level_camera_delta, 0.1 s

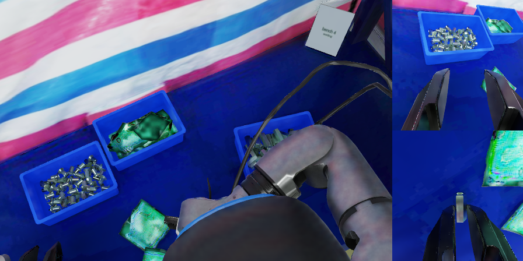R 3 748 108, 0 100 -5, -99 1 14, 11. L -218 639 81, 8 50 86, 93 -35 12, 34. Camera 768, 0 92 39, 100 0 0

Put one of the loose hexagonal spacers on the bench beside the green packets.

R499501498500499501515 L500500500500500500501
